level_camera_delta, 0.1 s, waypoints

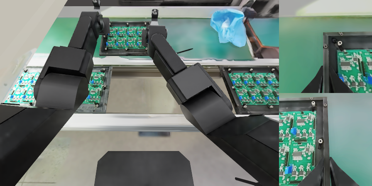R 59 403 533, 0 70 71, 100 2 -2, 11. L -190 395 611, -1 70 71, 100 2 0, 10. Base. Camera 431, 0 86 50, 100 0 0

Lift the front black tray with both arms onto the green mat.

R500502500498499498513 L500502500499501498513 B500500500
